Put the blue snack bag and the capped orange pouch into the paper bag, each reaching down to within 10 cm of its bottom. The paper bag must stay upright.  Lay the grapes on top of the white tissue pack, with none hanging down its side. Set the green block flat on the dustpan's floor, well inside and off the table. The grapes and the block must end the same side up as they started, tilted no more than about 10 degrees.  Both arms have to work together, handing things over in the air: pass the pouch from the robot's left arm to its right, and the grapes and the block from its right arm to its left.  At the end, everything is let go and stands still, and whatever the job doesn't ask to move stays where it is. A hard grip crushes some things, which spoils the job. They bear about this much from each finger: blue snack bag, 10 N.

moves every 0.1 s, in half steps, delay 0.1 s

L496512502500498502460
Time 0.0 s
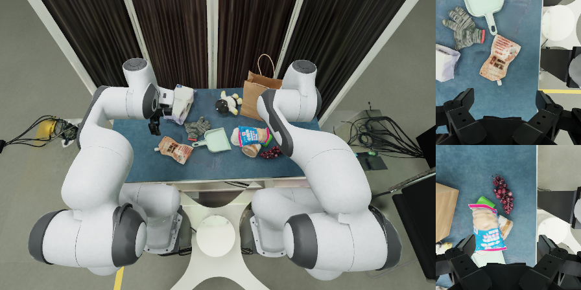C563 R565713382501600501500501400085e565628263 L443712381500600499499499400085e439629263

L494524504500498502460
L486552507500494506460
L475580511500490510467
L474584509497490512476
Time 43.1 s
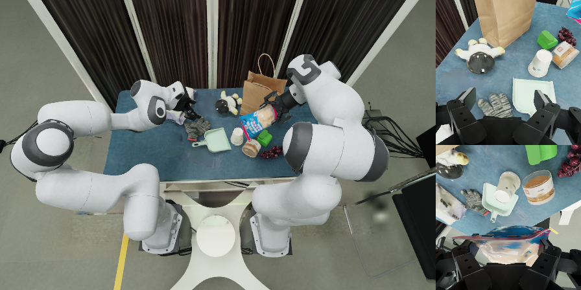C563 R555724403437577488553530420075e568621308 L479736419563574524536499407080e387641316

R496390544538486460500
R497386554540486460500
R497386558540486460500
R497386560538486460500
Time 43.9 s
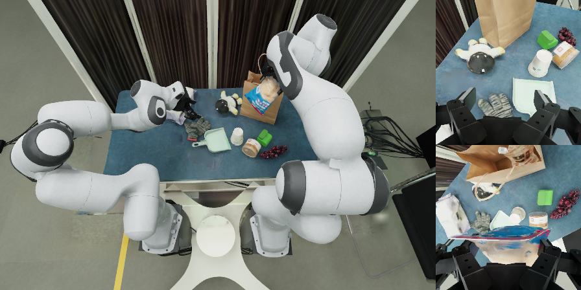C563 R554688415474596512577528443075e562621289 L479736419563574524536499407080e387641316

R504426578536482462500
R510460587536482462500
R516484593536480464500
R523518597534478466500
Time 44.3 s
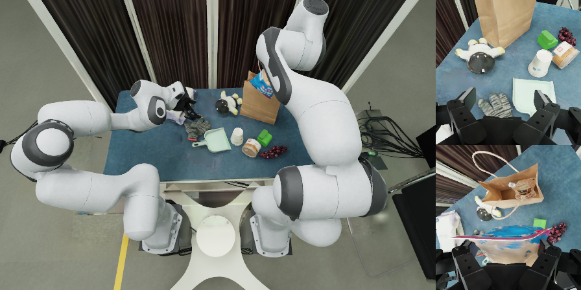C563 R556677425491596528586521454075e561621288 L479736419563574524536499407080e387641316

R527542599532478465500
R524550583525480473500
R524556577523482475500
R523550571521482477500
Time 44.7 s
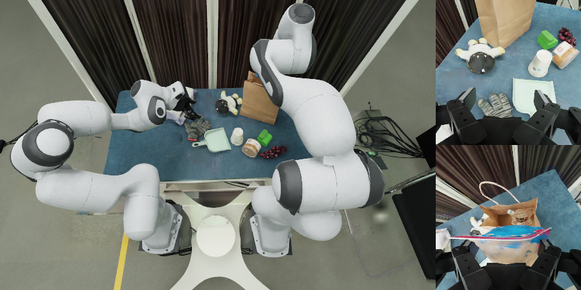C563 R560680437503591541592513463075e561621292 L479736419563574524536499407080e387641316

R523544565521484477500
R519538557519486481500
R516534549517486483500
R512528543515488487500
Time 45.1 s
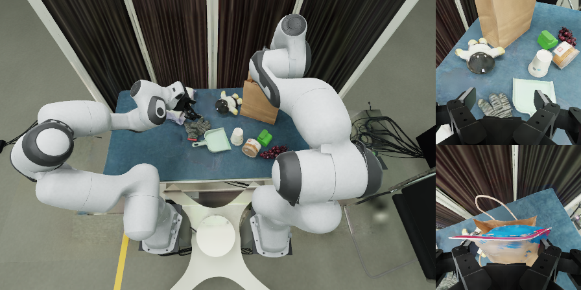C563 R564685445510587549595507469075e561620296 L479736419563574524536499407080e387641316

R510524537513490489500
R506522532510490490500
R505520530510492490500
R505520528510492492500
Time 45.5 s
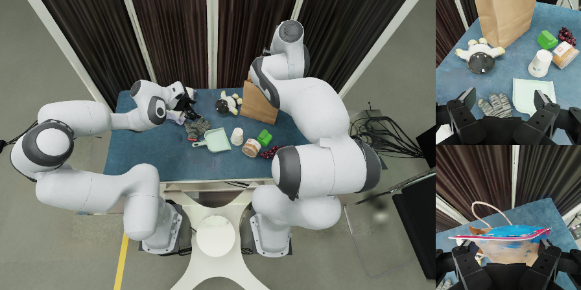C563 R566688448513584553596503472075e561620299 L479736419563574524536499407080e387641316

R503520528510492492500
R503518526508494494500
R501516522508496496500
R499512518506496498500
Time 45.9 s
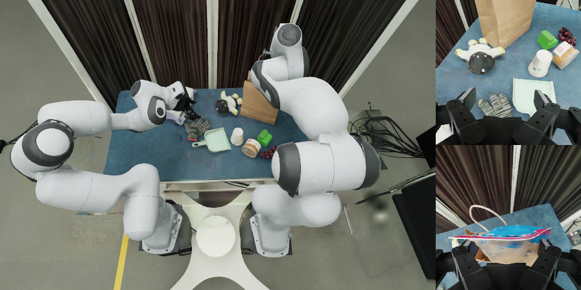C563 R567689451514582556597500475075e561620301 L479736419563574524536499407080e387641316

R497510514506498498500
R495508512
R495508512
R495508512
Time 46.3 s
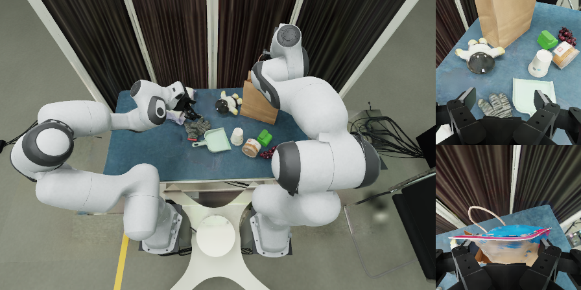C563 R567690451515581556597500475075e561620302 L479736419563574524536499407080e387641316

R498508510
R500508506
R500504504
hold
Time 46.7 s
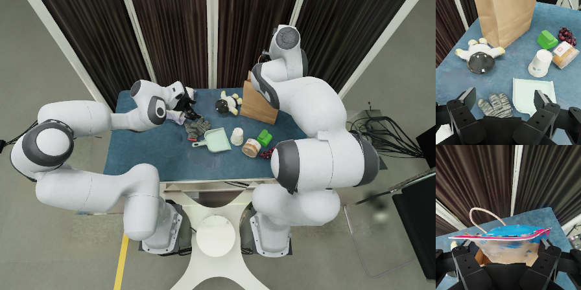C563 R567691453515580558597500476075e561620303 L479736419563574524536499407080e387641316

hold
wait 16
R498530496494500502500
R498560494488502503500
R500590496490502504500
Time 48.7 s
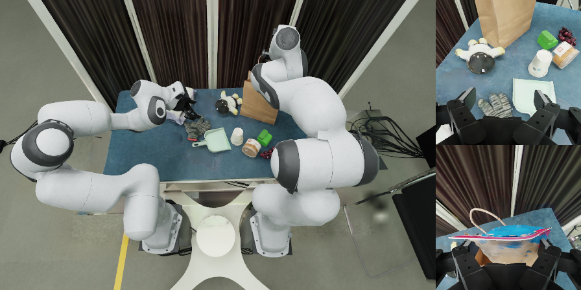C563 R567691453515580558597500476075e561620303 L479736419563573524536499407080e387641316

R502610498492500502500
R500594502
R502594506
R504592510
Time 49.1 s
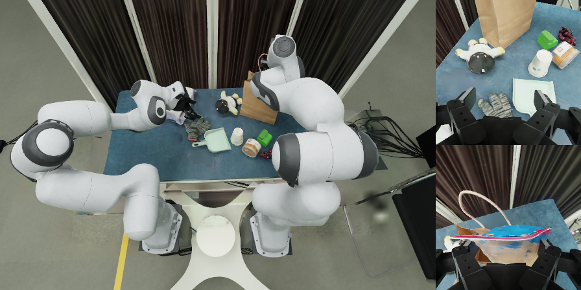C563 R567704452515583554597499475075e562621308 L479736419563573524536499407080e387641316

R504572510
R500576510498502504500
R495580512494504506500
R491586516490506506500
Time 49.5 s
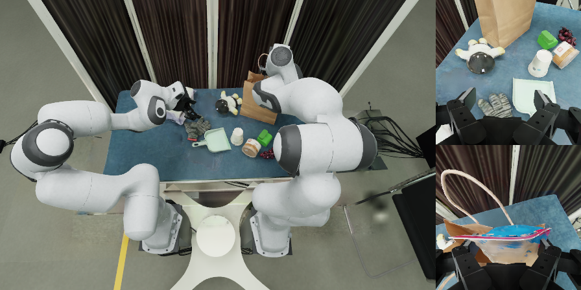C563 R568715452515583553597499474075e564622313 L479736419563574524536499407080e387641316

R489592519486506505500
R489588523484506505500
R489582525480504505500
R489574525478504505500
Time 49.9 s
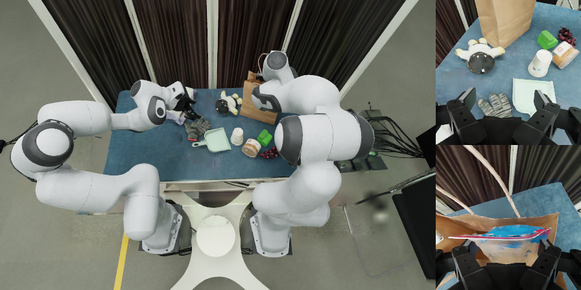C563 R566727453515587547596499472075e565623321 L479736419563574524536499407080e387641316

R489566523478502505500
R487562521480504507500
R487556517482506509500
R489544515486504507500
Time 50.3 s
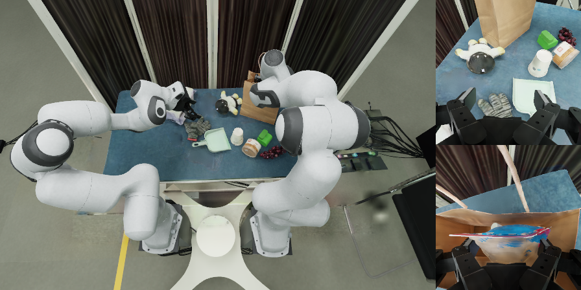C563 R565735454515591539595498470075e567626328 L479736419563574524536499407080e387641316

R491540512488504509500
R492536510488504509500
R494534508490504510500
R494532508490502508500
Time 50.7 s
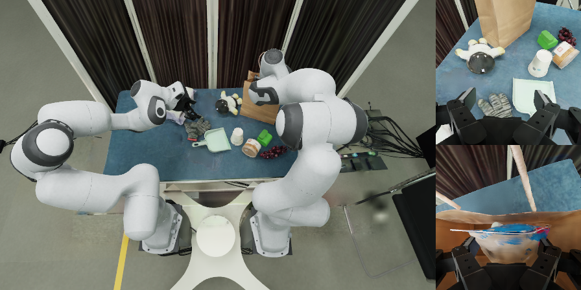C563 R565740455513593535594499467075e568628333 L479736419563574524536499407080e387641316

R494530508490502508500
R494532506490502508500
R494532506490502510500
R494528506492500508500
